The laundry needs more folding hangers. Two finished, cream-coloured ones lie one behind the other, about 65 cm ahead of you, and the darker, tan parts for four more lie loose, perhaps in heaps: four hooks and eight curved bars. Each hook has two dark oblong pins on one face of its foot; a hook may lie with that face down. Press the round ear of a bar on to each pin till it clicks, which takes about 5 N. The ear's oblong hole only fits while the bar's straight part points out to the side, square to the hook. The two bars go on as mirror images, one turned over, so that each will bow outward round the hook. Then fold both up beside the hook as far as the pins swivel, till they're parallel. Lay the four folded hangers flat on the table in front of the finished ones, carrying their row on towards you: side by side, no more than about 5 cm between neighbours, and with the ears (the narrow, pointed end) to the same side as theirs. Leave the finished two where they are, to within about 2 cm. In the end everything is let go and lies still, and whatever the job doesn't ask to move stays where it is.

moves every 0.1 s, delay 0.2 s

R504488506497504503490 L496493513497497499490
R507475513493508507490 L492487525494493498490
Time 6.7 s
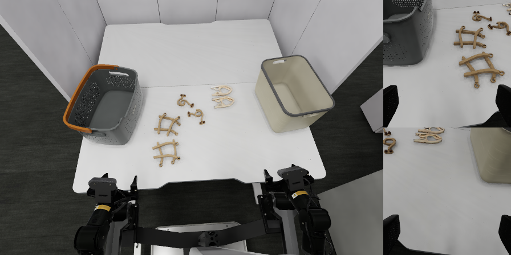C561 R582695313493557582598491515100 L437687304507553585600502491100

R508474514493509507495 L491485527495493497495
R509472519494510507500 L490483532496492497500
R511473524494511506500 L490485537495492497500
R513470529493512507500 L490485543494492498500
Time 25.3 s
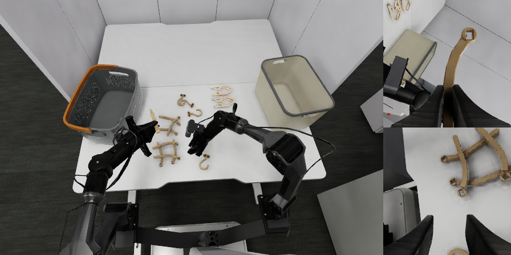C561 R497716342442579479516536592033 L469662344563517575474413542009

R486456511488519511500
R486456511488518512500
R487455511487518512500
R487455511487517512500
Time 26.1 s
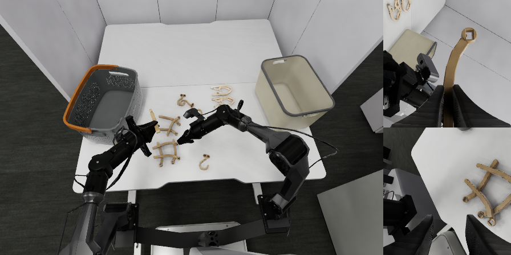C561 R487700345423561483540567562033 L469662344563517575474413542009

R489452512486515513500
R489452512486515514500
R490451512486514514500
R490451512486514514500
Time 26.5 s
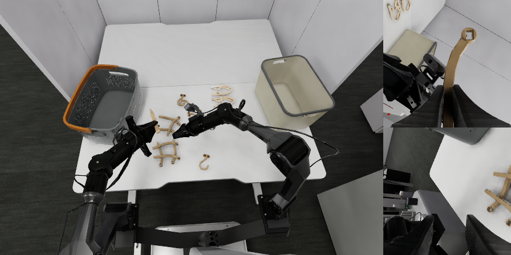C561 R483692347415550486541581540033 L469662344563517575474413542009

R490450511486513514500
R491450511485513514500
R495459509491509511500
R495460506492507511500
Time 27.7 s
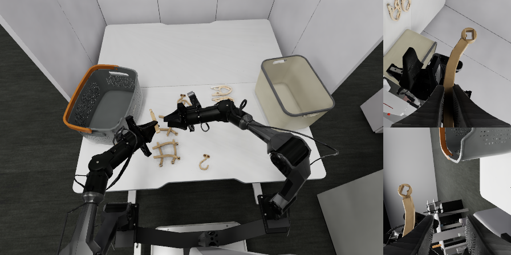C561 R475674353404526496526596492033 L469662344563517575474413542009

R499469502497503507500
R500472502499502506500
R501475501501502505500
R502477501503501504500
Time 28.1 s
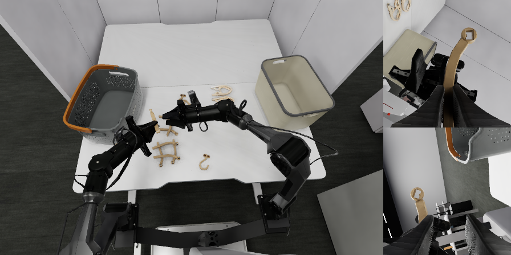C561 R474671354402522498522596485033 L469662344563517575474413542009

R502478501503501504500
R503478500504500504500
R503478500504500504500
R503481500503500503500
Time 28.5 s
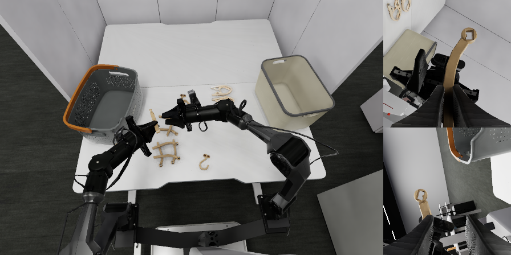C561 R474670354402521498521596483033 L469662344563517575474413542009

R502487500502500502500
R501494499
hold
hold
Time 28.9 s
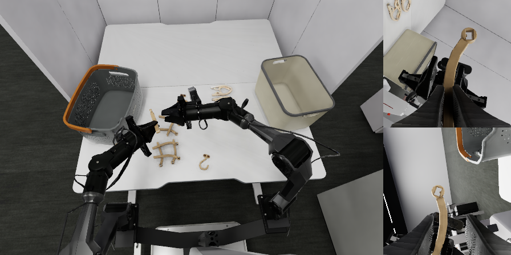C561 R474665354402518499518597486033 L469662344563517575474413542009

hold
R492499496500492500500
R483498493500485501500
R477501493499485500500
R475509494499489499500
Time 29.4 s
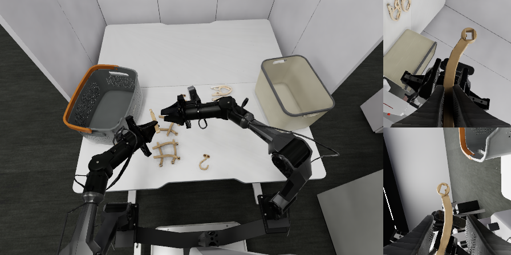C561 R473663353401516495516598487033 L469662344563517575474413542009

R481513497499495498500
R485512496499497498500
R492510498
R495509500
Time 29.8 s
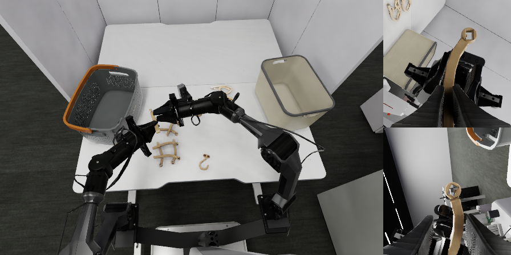C561 R466662352402514485516598488033 L469662344563517575474413542009

R497509501
R497509501
R497509501
R497509501
R498508501500500498467
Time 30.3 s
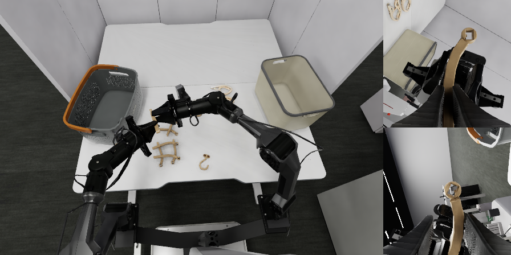C561 R465663351402514484516598488033 L469662344563517575474413542009

R499505500500500499467
R499502500500501499482
R499500501500501500491
R500500501500501500491
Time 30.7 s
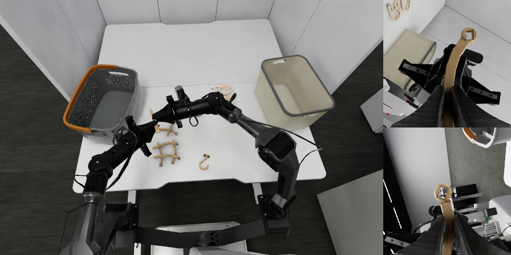C561 R465665351403516483518598488010 L469662344563517575473413542009

R500500501500501500491
hold
hold
L500500500500500501524
L500500500500500501524
L500500501500500500517
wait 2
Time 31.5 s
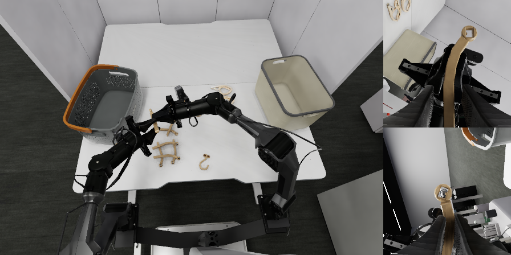C561 R465665352403516485518598488010 L469662344563517576473413542031

hold
R501498499
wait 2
R514503501504503498491 L490498490501496502500
R527507502507507495491 L480497480501492504500
R531518502513505491491 L482505483502495511540
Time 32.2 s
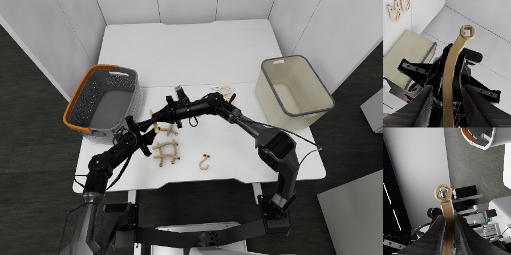C561 R465666351403517485519597488010 L468662344563517576474413542032

R529528505519503487491 L489516491502500517540
R526536505521499485491 L497522500502506522540
R526539504521498484491 L500524504503509523524
R526538503521496484492 L501524508503510523511
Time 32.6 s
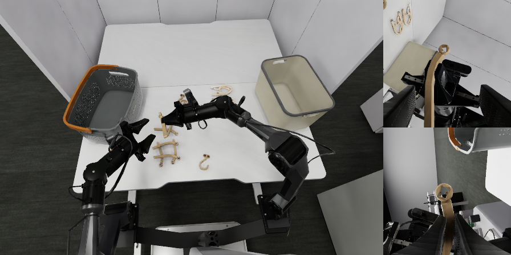C561 R474671351404527490527596499010 L464663339558522579483409538072

R526537503521495485492 L501524510503511523500
R527536502521494485491 L501523510504512523500
R527536503521493485491 L502523509504513522500
R528535503521492485491 L503523508504514522500
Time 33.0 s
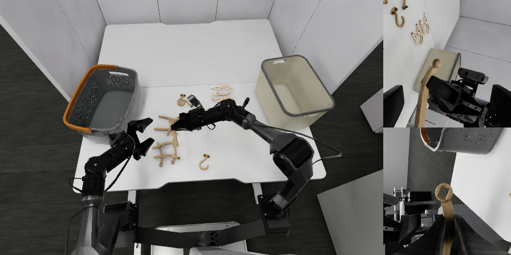C561 R483685350412546492543587524010 L463670342558536573513407535089

R528535503520491485491 L503523507503515521500
R529535503520490485491 L503524507504515521500
R529535503519489485491 L503524507504516521500
R529534503519488485492 L503524508504516521500
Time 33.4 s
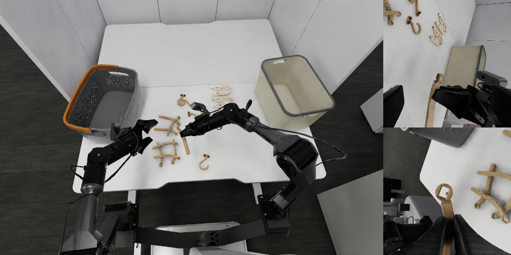C561 R491695349419559492550575543010 L464676345559545566535411529089

R529533502518487485491 L502523508504516520500
R529533502518486485492 L502523508504517519500
R529533502517486486491 L502524507504517519500
R529532503517485486492 L502523507504518519500
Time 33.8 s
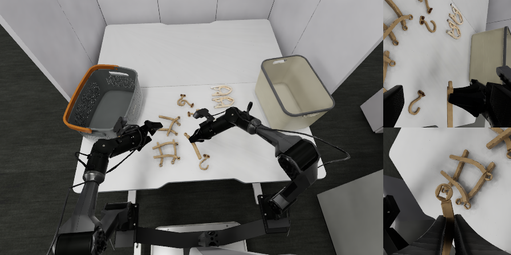C561 R500706348431572493552557563010 L465684347559556557558421519089

R529531503516484487492 L501524507504518519500
R529531503516483487492 L501524507504519518500
R530531503515483487492 L501524507504519517500
R530531502514482487492 L502523506503520517500
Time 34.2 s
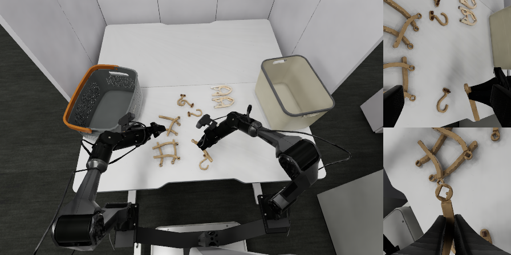C561 R509716347442582493546539580010 L465691350557566548575433503089

R529531502513482487492 L502523506503520516500
R529531502513481487492 L502523506503520516500
R529532502512480487491 L501524506503520516500
R520524503508486491491 L501517503502514511500
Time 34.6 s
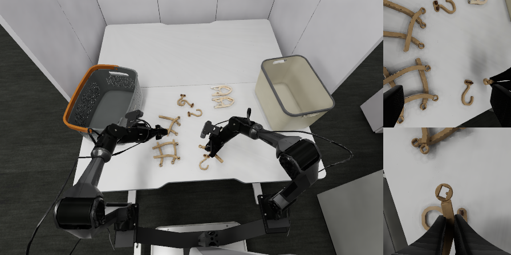C561 R518725346454589495532522592010 L465698352554575539584448484089

R519523502507487492492 L501515503502514510500
R517521502506488492492 L501514503502513509500
R518522502506488492491 L501514503502513509500
R514517502504491494492 L501511501501510506500
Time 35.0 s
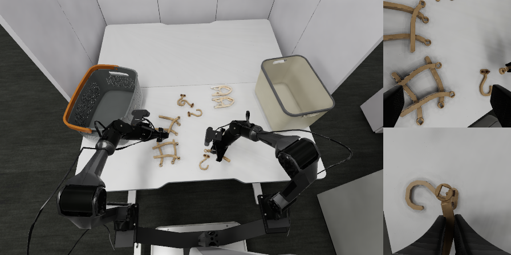C561 R525732345463593496517511598010 L465703354550580532586459469089

R512515503504492495492 L501510501500508505500
R511513503503493496492 L501509501500508505500
R510513503503494496492 L501509501500508505500
R510513502503494496492 L501508501500507505500
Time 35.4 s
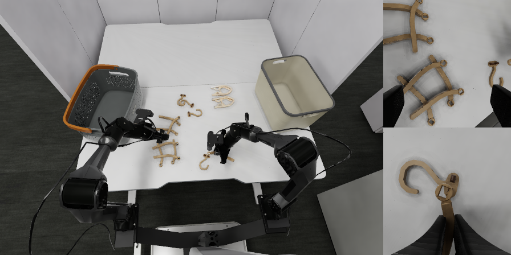C561 R529736345468595496507507599010 L465706355548583528584465460089

R509513502503494496491 L501508501500507504500
R509512502503494496492 L501508501500506504500
R510512502503494496491 L501508500500506504500
R508510502502496496492 L501506500500505503500
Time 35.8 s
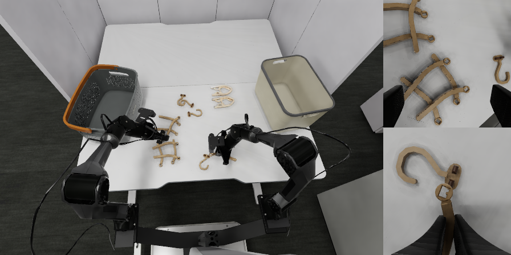C561 R531738344471596496501504600010 L465708355547585525583468454089

R506508502501497497492 L501504500500504502500
R504506503 L501503499
R503506503 L501503499
R502505503 L501503499
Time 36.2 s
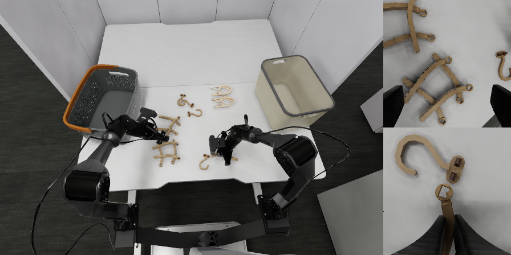C561 R533740344474596496497503600010 L466709356546586524582470450089

R502505503 L501502499
R501503503
R501502503
R500500502
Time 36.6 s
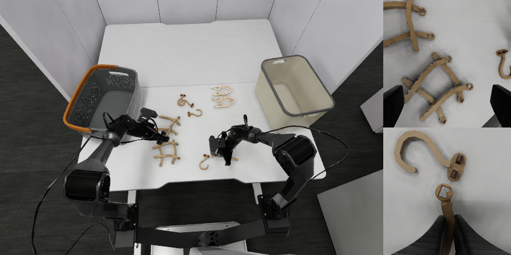C561 R533741344475597496496503600010 L466710355545586523581471449089

hold
hold
hold
R489503505501497499491 L500507502501506504500
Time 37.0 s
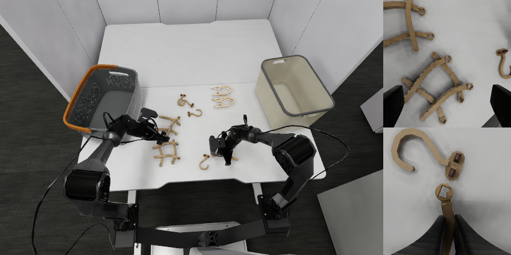C561 R533741345475597496496503600010 L466710355545586523581471449089

R479506509501494497491 L500514504502513508500
R481505508501495497492 L500519506502519511500
R489502502 L499521506502521511500
R497500498 L499521506502522511500
R499500497 L499521505502522511500
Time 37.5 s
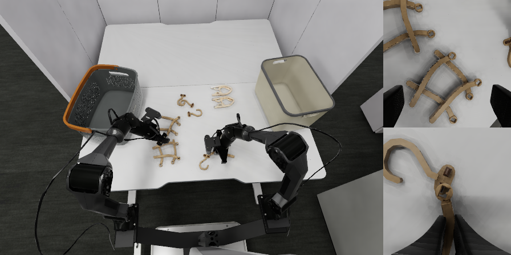C561 R529743348477597497491501600010 L466714357541589518575478438089

R499500497 L500520505501523511500
R499500497 L499520505501522510500
R499500498 L499513503500515507500
R499500498 L499512502500514506500
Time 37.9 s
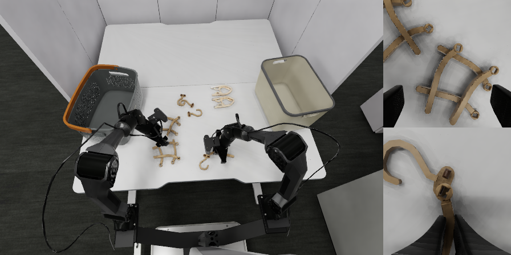C561 R529743348478597498491500600010 L466721359533594509559487420089

L499511502500513505500
L499512503500514505500
L499509501500510504500
L500507501500508503500
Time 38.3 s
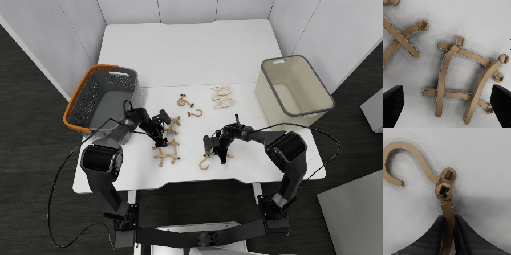C561 R528743347478598497491501600010 L466725360528596504546490412089

L500507501500508503500
L499508502500509503500
L499508501500510504500
L499507501500509503500
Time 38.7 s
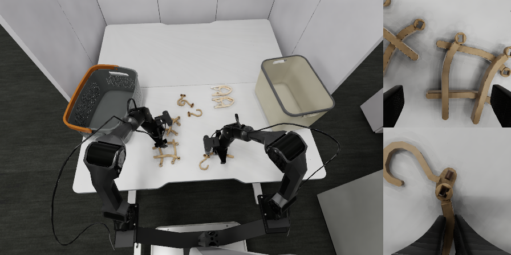C561 R528743347478598497491501600010 L466728361525597501537491408089

L500505500500506502500
L500502500500503501500
hold
hold
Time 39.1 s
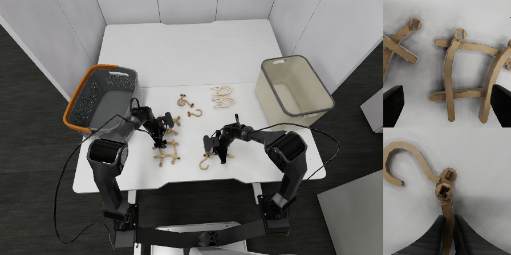C561 R528743347478598497491501600010 L466730361522598499529492405089

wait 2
R500500499499501500491
R501500498
R501502497
R502503496498501500491
R502505497
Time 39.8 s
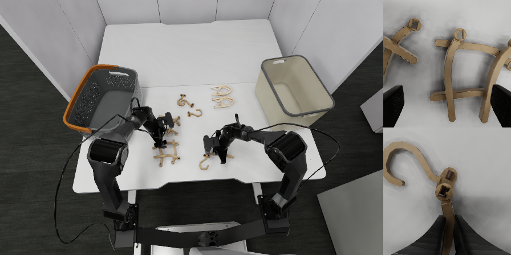C561 R528743347478598496492502600010 L466730361522598499529492404089

R502506497
R501507498
R501506499
R500507500501501501492
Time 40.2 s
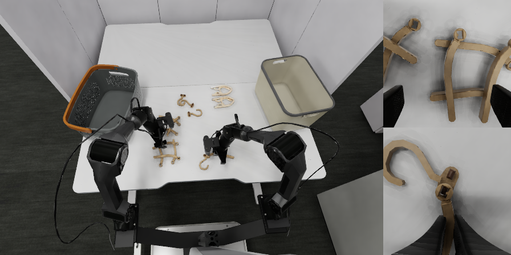C561 R529744347479598495491503600010 L466730361522598499528492404089

R500507500
R501509497499501500491
R504512494496501498492
R506515492495501497491
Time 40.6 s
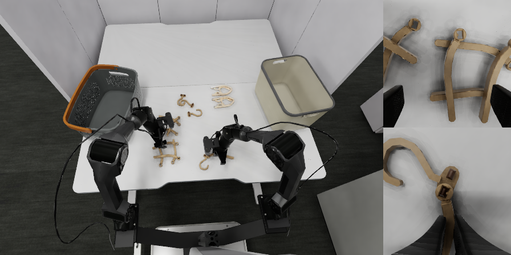C561 R529745347479598496492503600010 L466730361522598499528492404089

R506515491494501497492
R506514491495501497491
R507516489494501497491
R508518488493501497491
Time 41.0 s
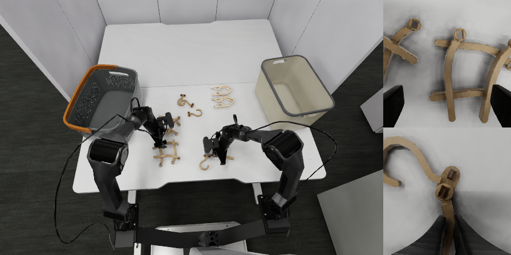C561 R529747346480598494492504600010 L466730361522598499528492404089

R509520486492501497491
R510521485492501497491
R510520485495500495491
R510520486499499494491
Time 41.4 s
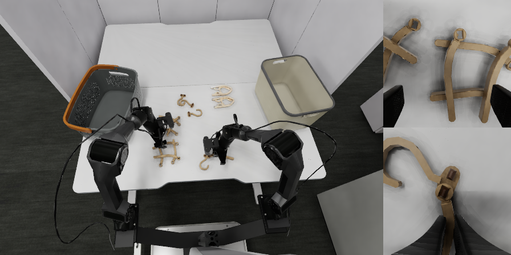C561 R529747346479598493493506600010 L466730361522598499528492404089

R510520485501499493491
R510519486504499493491
R510519486502499494491
R510519486499499495491
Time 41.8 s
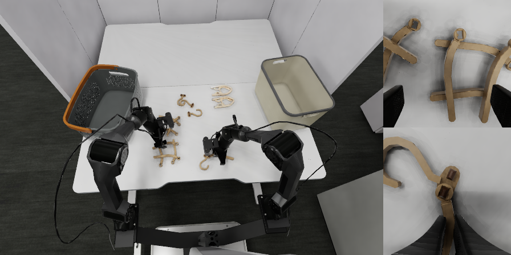C561 R529747346481598496493503600010 L466730361522598499528492404089

R510519486497499495491
R510519486496499495492
R510519486496499496492
R510519486496499496492
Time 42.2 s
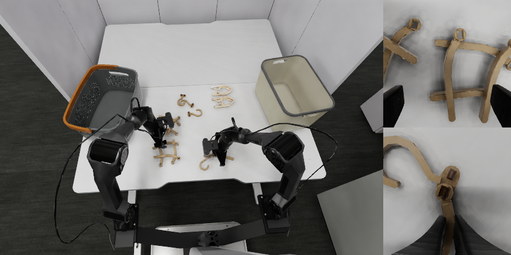C561 R529747346482598500493499600010 L466730361522598499528492404089

R510519486496499496492
R510519486496500496492
R506514491494500500492 L503505500502502500460
R503509496493500504492 L506510500504503501460
R500503499495499505492 L509515501505504501460
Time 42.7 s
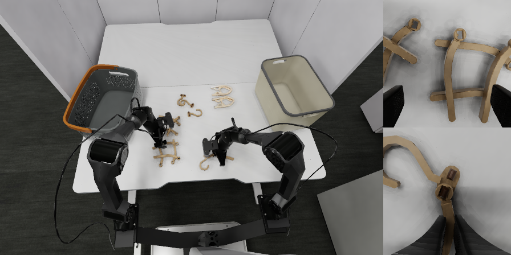C561 R529747346482598500493499600010 L466731361522598498528492404082

R498498502498500504492 L511518504507504501472
R498499501500500502515 L509523504505503501485
R499500501500501501516 L506528504504502500500
R499500501500501501512 L504526504
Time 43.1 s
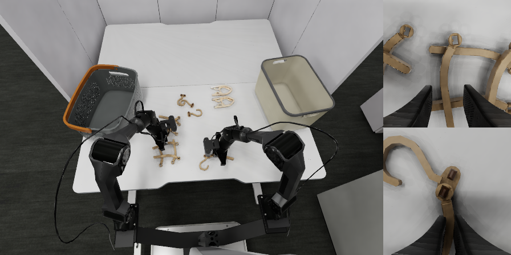C561 R529747346478598496491502600011 L469735360520598501524496403030

L503522504
R500485502 L504515503
R501471503501502501500 L503510503
R512466511506507500476 L503507502
